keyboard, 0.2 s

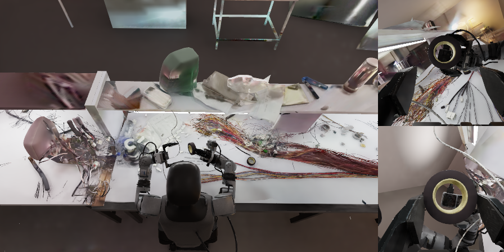R 29 862 448, -84 -52 17, -37 77 52, 61. L -41 873 436, 95 -27 15, 26 45 -86, 80. Camera 1085, 1 83 56, 100 -1 0

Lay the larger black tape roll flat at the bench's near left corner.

R> x41 L> d24 r6 w4
